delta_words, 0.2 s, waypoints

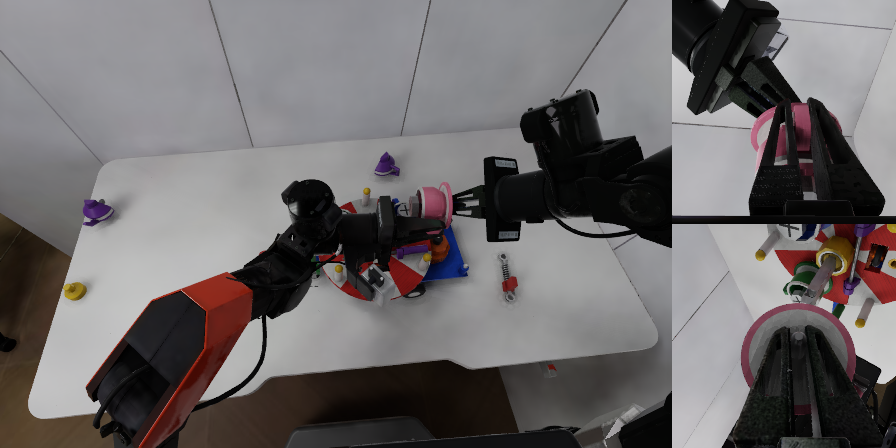R 177 425 283, -46 78 42, 2 48 -88, 7. L 134 424 243, 100 -4 3, 4 100 -8, 8. Camera 688, 0 86 51, 100 0 0

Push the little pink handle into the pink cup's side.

R down 1 near 2 tipaway 0 close 7 L left 1 down 4 away 6 tipnear 1 close 8
